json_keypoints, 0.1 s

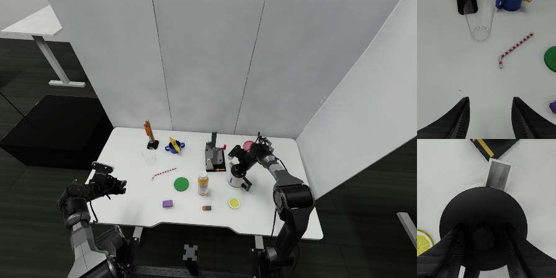R 375 -186 120, 14 22 -97, 85 -53 0, 33. L 206 328 217, 63 -14 -77, -19 -98 2, 37. Camera -116 -43 938, 63 3 -77, 8 -100 3
{"right": {"points": [358.7, -212.6, 235.8, 352.5, -172.4, 119.9, 397.6, -200.6, 119.9]}, "left": {"points": [131.2, 344.7, 309.4, 201.0, 300.5, 217.8, 212.0, 356.5, 217.0]}}

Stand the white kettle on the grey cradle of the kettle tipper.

{"right": {"points": [347.6, -212.8, 271.9, 343.8, -167.0, 157.8, 389.5, -195.6, 157.6]}, "left": {"points": [131.4, 345.0, 309.5, 201.0, 300.4, 217.9, 212.1, 356.9, 217.0]}}
